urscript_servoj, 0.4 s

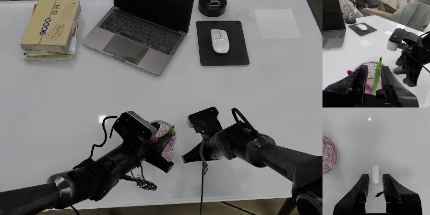R joints 19 97 -46 -3 19 9, 313 -179 15, 31 9 -95, 29 -96 0, 24. L joints -49 109 -52 1 -23 -6, 326 -59 111, 63 -65 -42, -72 -70 1, 22. Camera -5 -23 773, 52 -6 -85, -8 -100 1
servoj([0.3342, 1.6959, -0.7994, -0.0545, 0.3328, 0.1529]) # right
rq_move(187) # right
servoj([-0.8578, 1.8990, -0.9143, 0.0221, -0.4081, -0.0969]) # left
rq_move(192) # left

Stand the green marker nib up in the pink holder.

servoj([0.2978, 1.3762, -0.7255, -0.0086, 0.4973, 0.0773]) # right
rq_move(186) # right
servoj([-0.8614, 1.5572, -0.8517, -0.0318, -0.1232, -0.0429]) # left
